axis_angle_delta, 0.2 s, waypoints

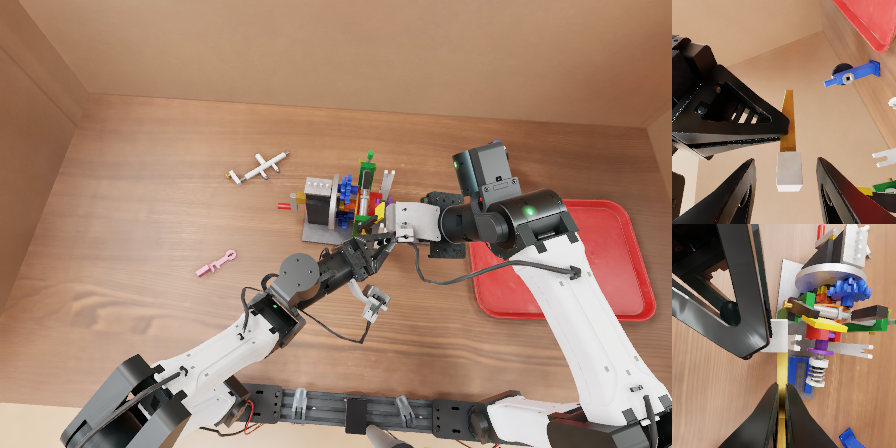R 304 -71 252, 24 44 -86, 95 7 30, 6. L 284 -25 245, 59 -81 0, 26 19 -95, 41. Camera 36 57 868, 40 1 -92, 7 -100 2

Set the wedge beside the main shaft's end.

right position: 0.0 0.0 0.0; rotation: -0.45 0.18 0.87 0.1; gripper: 0.0
left position: 0.0 -0.1 -0.3; rotation: 0.22 0.89 0.39 0.4; gripper: 4.1
